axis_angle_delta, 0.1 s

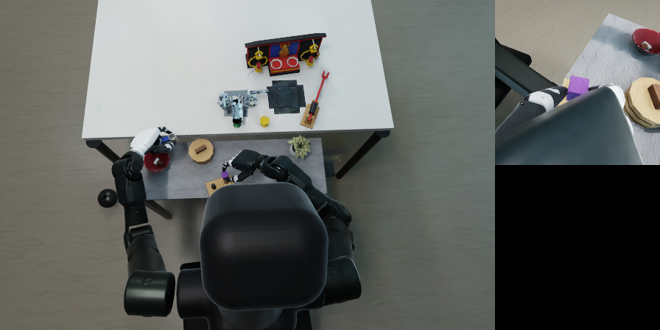R 360 46 38, -28 77 -58, 90 42 12, 21, tips -32 64 206, -24 102 200, -28 70 135, -50 80 129, -71 91 124. L 499 222 83, 36 -68 -64, 92 37 12, 25, tips 13 61 214, 7 107 209, 19 64 148, 41 72 143, 64 83 142. Camera 33 -11 1188, 30 -2 -95, -6 -100 0

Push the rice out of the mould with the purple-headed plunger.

right position: 0.2 -0.1 0.7; rotation: -0.17 -0.92 0.35 0.6; gripper: 0.0
left position: 0.0 0.0 0.0; gripper: 0.0; thumb: 0.0 0.0 0.0; index: 0.0 0.0 0.0
